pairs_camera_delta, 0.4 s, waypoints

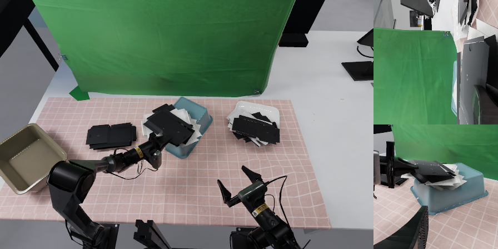R 160 182 748, -48 -62 61, 87 -40 27, 100. L -78 60 908, 80 -40 45, -6 69 72, 0. Camera 941, 0 -56 -83

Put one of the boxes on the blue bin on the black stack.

R: position x=+0 y=+0 z=+0 | L: position x=-23 y=-18 z=-48 rotation rx=+3.7 ry=-0.1 rz=-0.8 grip=-1
